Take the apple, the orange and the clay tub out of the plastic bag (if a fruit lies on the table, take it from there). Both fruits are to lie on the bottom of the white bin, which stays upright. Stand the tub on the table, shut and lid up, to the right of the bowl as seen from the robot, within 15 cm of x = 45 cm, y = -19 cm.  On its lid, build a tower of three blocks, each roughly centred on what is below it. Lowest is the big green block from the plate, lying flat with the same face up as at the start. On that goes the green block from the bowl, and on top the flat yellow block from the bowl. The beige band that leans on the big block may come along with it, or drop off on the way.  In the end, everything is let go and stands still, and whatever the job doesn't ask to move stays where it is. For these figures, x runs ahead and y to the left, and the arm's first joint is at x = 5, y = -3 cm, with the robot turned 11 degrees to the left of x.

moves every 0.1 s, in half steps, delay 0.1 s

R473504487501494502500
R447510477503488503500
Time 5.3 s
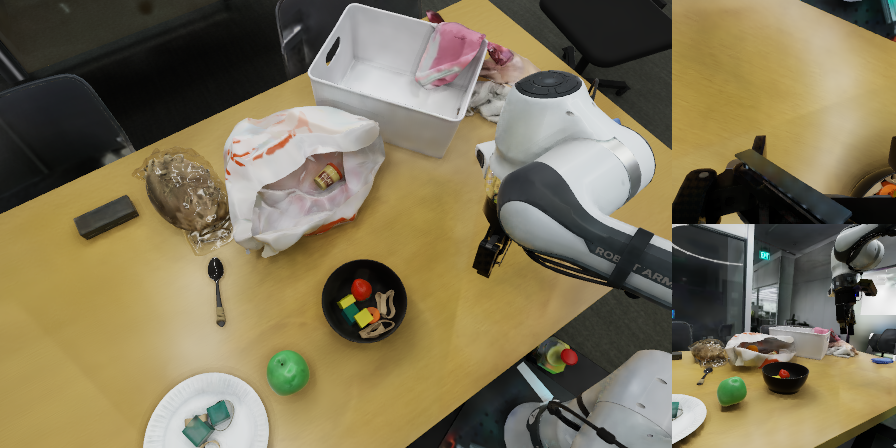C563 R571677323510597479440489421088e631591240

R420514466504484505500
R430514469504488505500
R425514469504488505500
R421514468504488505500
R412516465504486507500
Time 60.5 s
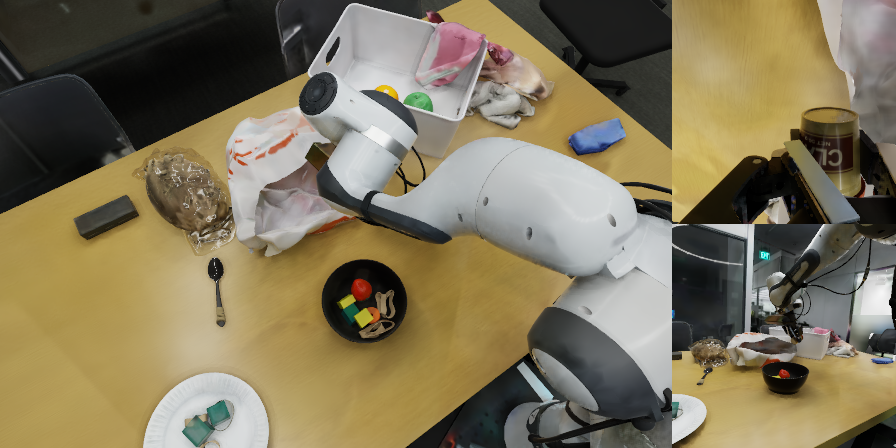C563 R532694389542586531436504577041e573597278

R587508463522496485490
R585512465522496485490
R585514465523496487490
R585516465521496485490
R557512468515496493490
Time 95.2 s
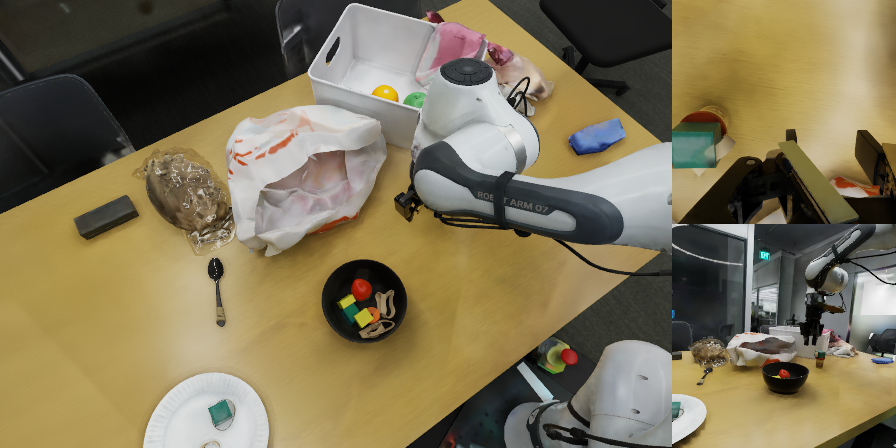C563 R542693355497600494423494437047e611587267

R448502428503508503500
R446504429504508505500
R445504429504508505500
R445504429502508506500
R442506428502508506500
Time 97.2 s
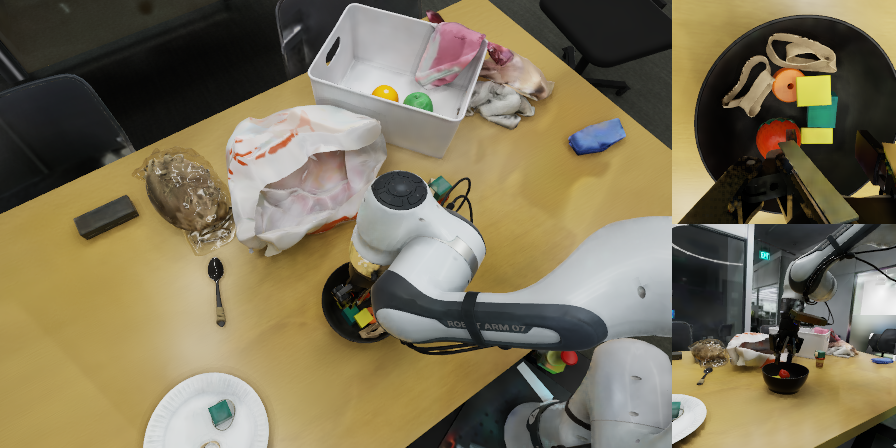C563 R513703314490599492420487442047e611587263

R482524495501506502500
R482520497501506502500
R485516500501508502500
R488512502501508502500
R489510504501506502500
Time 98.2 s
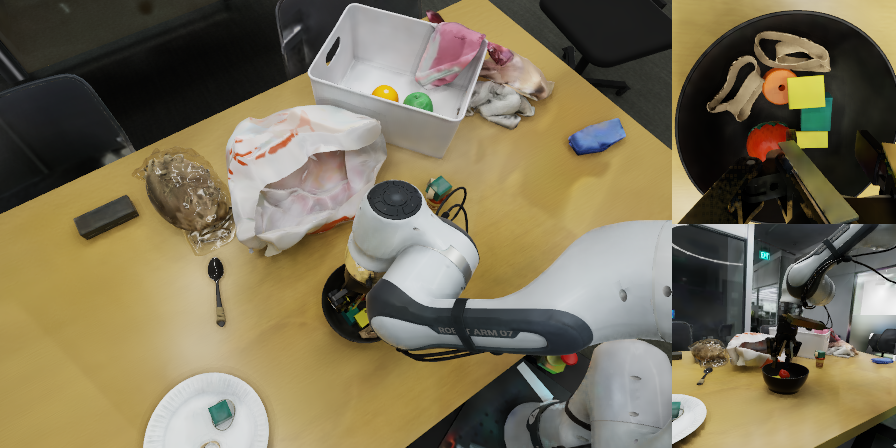C563 R511706313489599492418486444047e608587263

hold
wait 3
R498504501
R498510501
R498514501500502500500
R499518498
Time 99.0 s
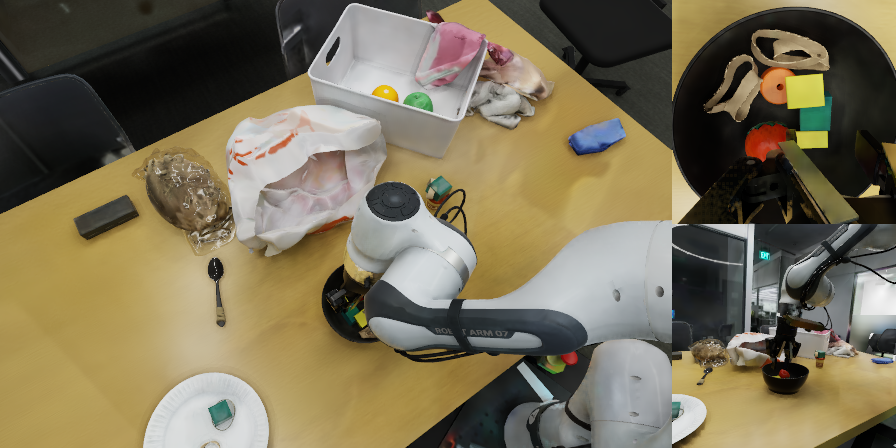C563 R510708314488599492418486445047e607587264

R501522497
R501520497
R501522497500502500500
R501522497
R501520496
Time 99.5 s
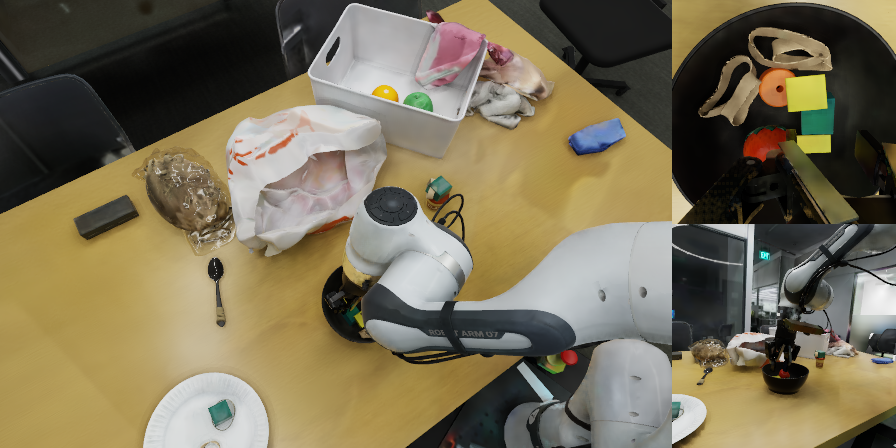C563 R510710314488599493417486446047e605587264

R501522496
R501522496
R501520497
R501522497
R501522497
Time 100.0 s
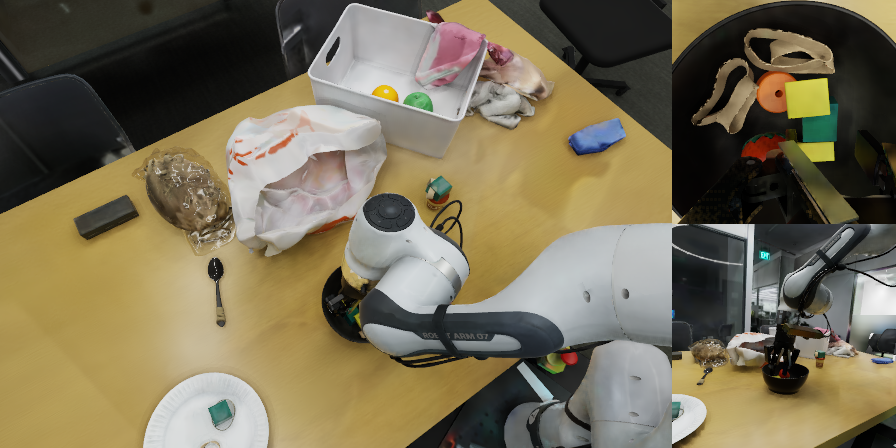C563 R509714313488599493416486447047e602587265

R501520497
R501522497
R501522497
R501522497
R503522497
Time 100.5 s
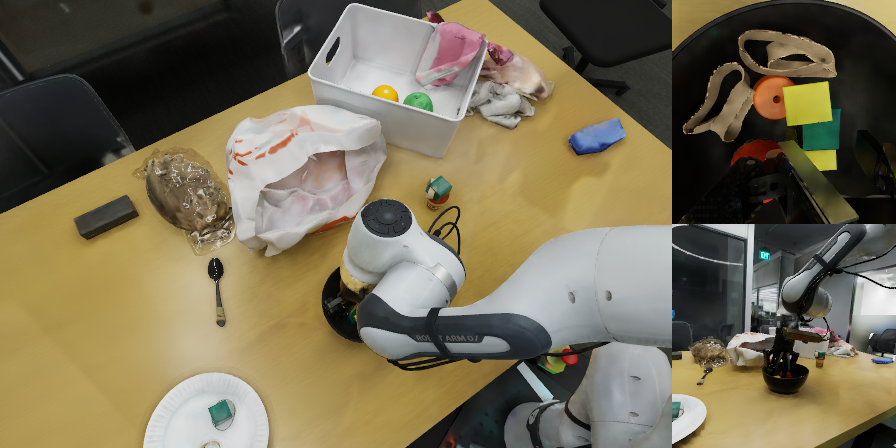C563 R509717313488599493416486448047e600587265

R505522496
R505520496
R505516496
R503510497
R504506499
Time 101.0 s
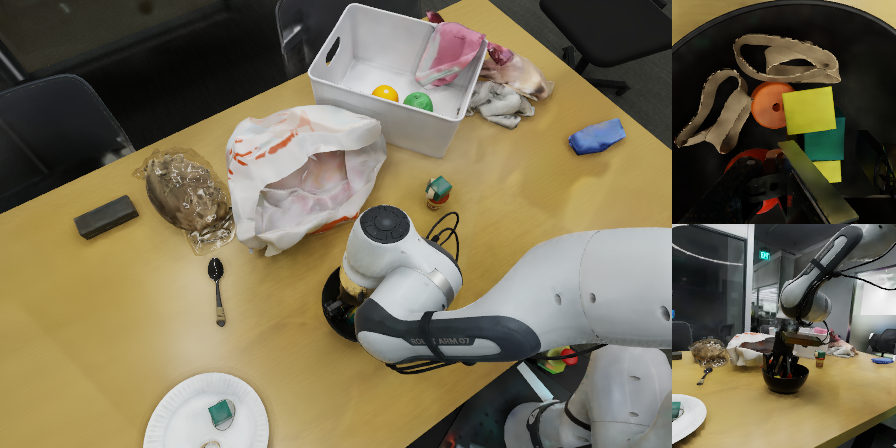C563 R509720312489599493415487449047e598587266

R504504499
R504502499
R504502499
R504502501
R504502501
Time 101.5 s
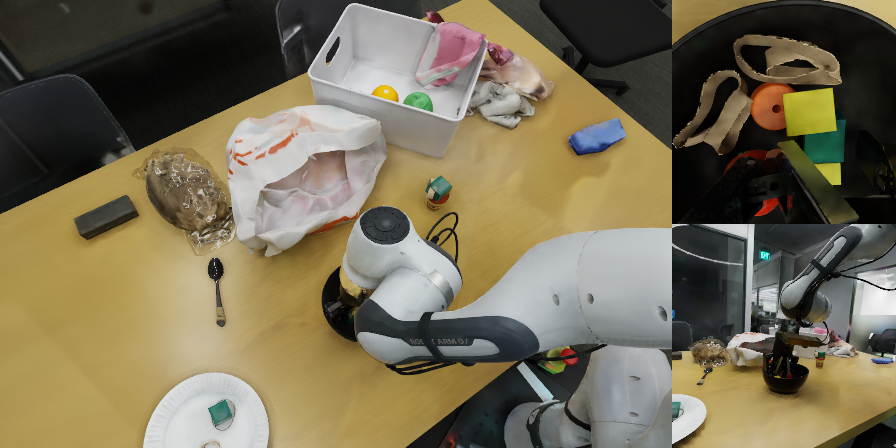C563 R509721312489599493416487447047e597587266

hold
hold
hold
hold
hold
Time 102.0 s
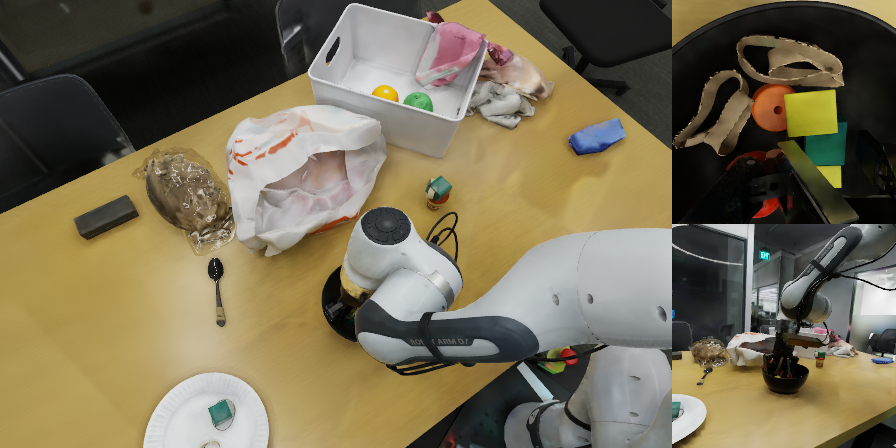C563 R509721312488599493417486446047e597587266

hold
hold
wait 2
R499498498500502500460
R499498498500502500460
R499498498500502500460
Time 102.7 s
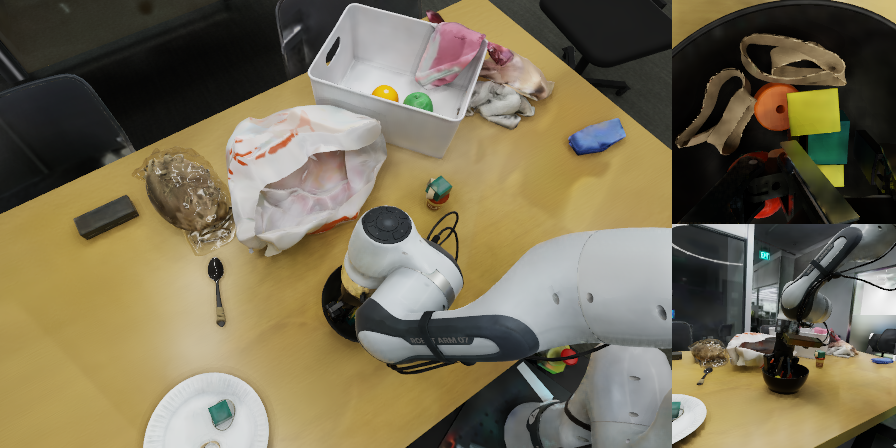C563 R509721312488599493417486446045e598587266

R499498498500502500465
R499498498500502500473
R500498500500502500473
R499498498500502500473
hold
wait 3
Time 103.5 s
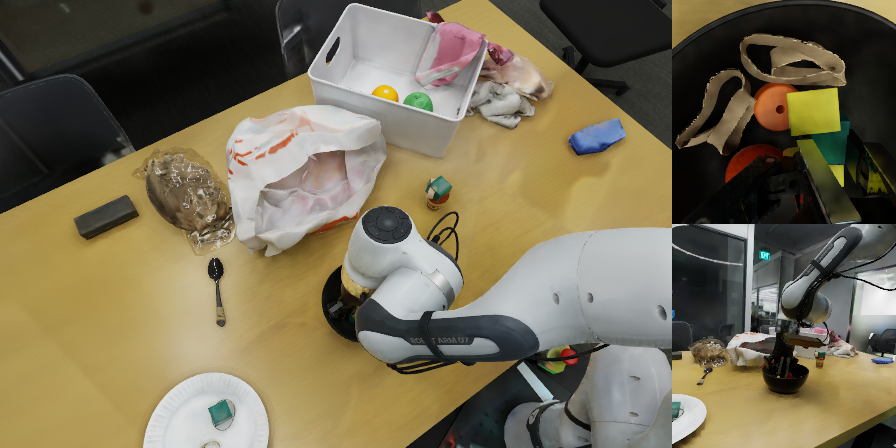C563 R509721312488599493417486446028e598587266

hold
hold
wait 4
R500494500
R499486503
R499478503
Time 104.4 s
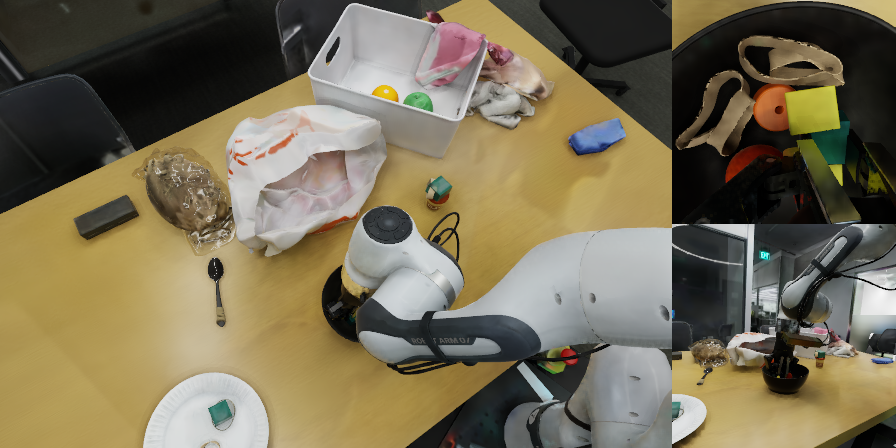C563 R509720312488599493416486447028e598587266

R499474504
R503466503
R505460503499502496490
R506440505500508494490
R506424505500512492490
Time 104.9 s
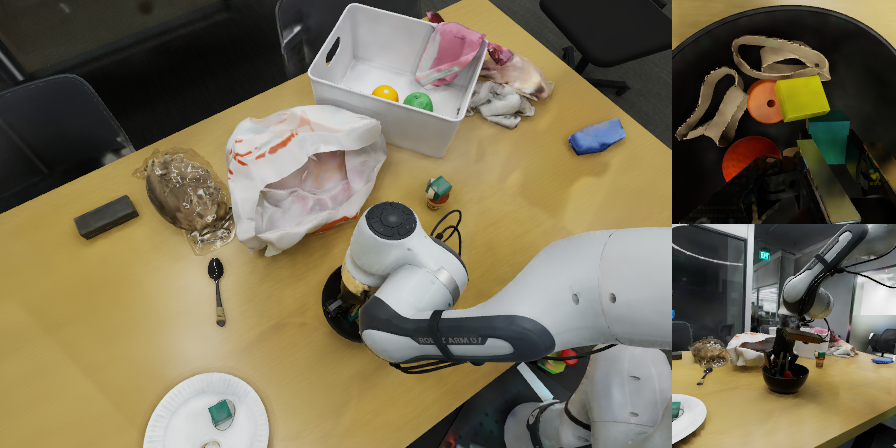C563 R509717312486599493416484448028e601587265

R516394518501520491490
R526372530501528489490
R544392553501528489490
R557420570503526491490
R567452580503524491490
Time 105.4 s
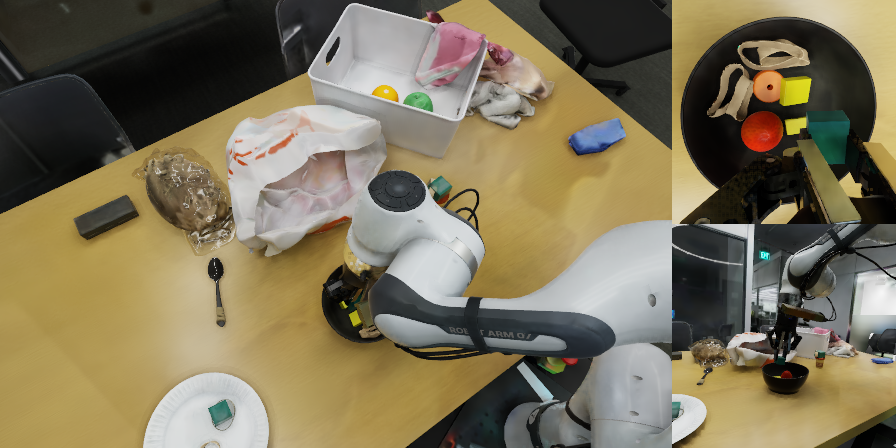C563 R510699314488599494410486459028e612587262

R552478561501516489490
R551488564501516489490
R553490569501516489490
R562490584501518489490
R551490570501514489490
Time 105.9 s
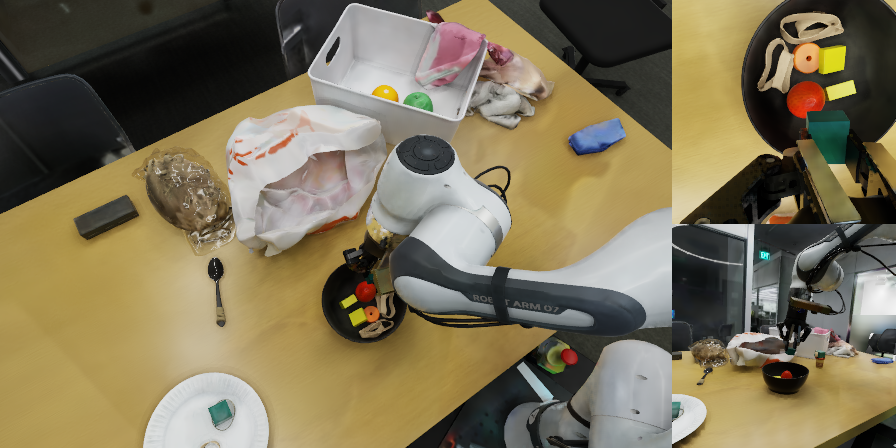C563 R520693326489599496405488472028e616587260

R552490572501514489490
R555490575501514489490
R560490584501516489490
R551492570499514490490
R552494574498514488490
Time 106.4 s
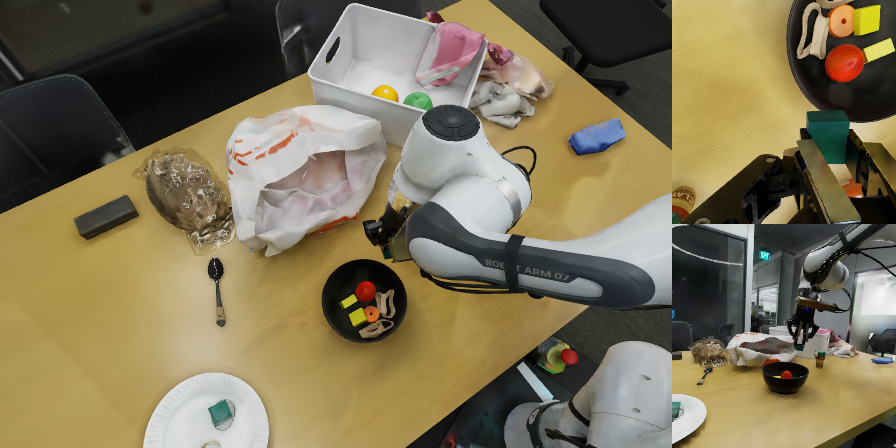C563 R528691336490599498402489481028e617587260

R554494580500514487490
R561494590500516487490
R550496574500512487490
R553496576498514488490
R554496580498514486490
